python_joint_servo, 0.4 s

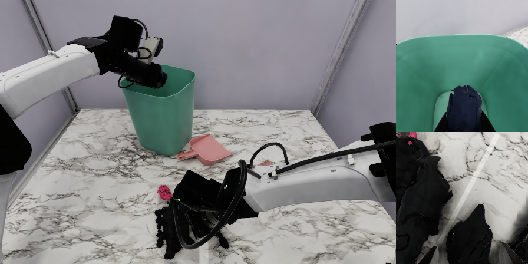R joints 69 115 73 -31 14 37, 198 -23 15, 33 18 -93, 48 -88 0, 58. L joints -27 125 126 -39 2 -1, 540 124 262, 71 -38 -60, -46 -89 2, 26. Camera -90 -1 568, 77 -1 -64, 0 -100 1
right.servo_j([1.199, 2.001, 1.277, -0.549, 0.236, 0.651])
right.gripper.move(0.058)
left.servo_j([-0.470, 2.174, 2.207, -0.685, 0.037, -0.016])
left.gripper.move(0.026)

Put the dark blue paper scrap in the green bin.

right.servo_j([1.201, 2.008, 1.276, -0.558, 0.238, 0.653])
right.gripper.move(0.059)
left.servo_j([-0.470, 2.152, 2.211, -0.682, 0.032, -0.017])
left.gripper.move(0.000)
